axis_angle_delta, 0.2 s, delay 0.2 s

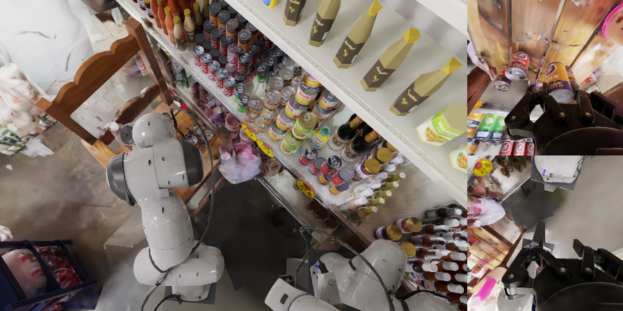R -69 -22 456, -2 9 -100, -98 -21 0, 72. L 545 476 142, 44 -12 -89, 28 96 1, 56. Camera 72 133 1335, 30 2 -95, 8 -100 0

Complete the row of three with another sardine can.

right position: 0.0 0.0 0.0; rotation: 0.59 0.78 0.23 0.1; gripper: 7.1
left position: -0.3 -0.4 0.5; rotation: -0.05 0.77 0.64 0.9; gripper: 1.6
